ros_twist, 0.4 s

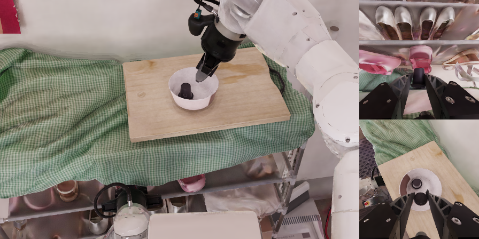R 590 -33 407, 14 35 -93, 93 -38 0, 29. L 495 158 100, 86 12 -49, -14 99 0, 28. Camera -159 28 1083, 67 0 -74, -1 -100 -1

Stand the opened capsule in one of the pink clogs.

right_twist: {linear: {x: 0.000, y: -0.001, z: 0.001}, angular: {x: 0.00, y: 0.00, z: 0.00}}
right_gripper: {position: 0.000}
left_twist: {linear: {x: 0.022, y: 0.005, z: -0.014}, angular: {x: 0.00, y: 0.00, z: 0.08}}
left_gripper: {position: 0.000}
